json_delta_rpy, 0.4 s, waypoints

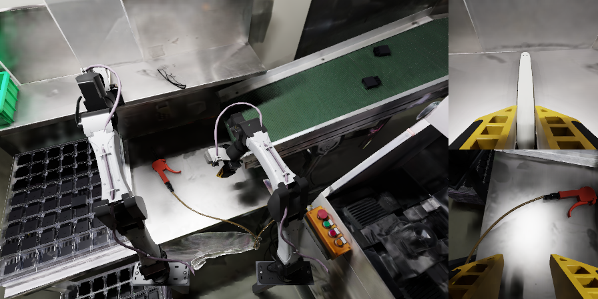R 323 29 223, -20 61 -77, 90 42 10, 44. L 507 401 441, 90 28 -32, 29 -96 0, 15. Camera -117 21 983, 57 -2 -82, -1 -100 2

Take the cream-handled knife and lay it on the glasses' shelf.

{"right": {"grip": 0.48}, "left": {"position": {"x": 7.5, "y": 9.7, "z": -14.1}, "rotation": {"roll": -0.4, "pitch": 1.1, "yaw": 3.0}, "grip": 0.00}}
